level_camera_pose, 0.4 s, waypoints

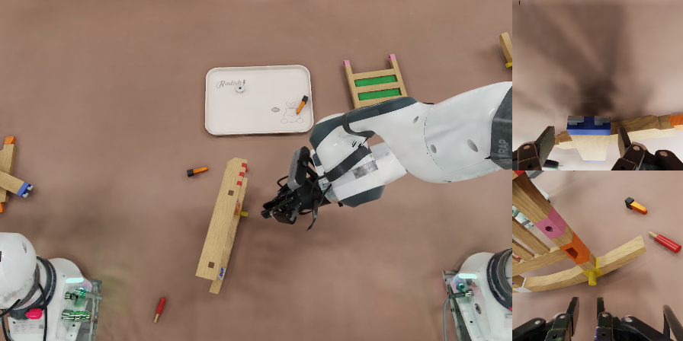R 8 978 258, -76 63 -15, 18 43 89, 21. L -763 1009 376, 64 71 -29, 41 0 91, 68. Camera 1034, -2 94 35, 100 2 0
R502745315424563485518543589021 L309752344564571471541500591068

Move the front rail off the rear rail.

L310753345564571471541500591068
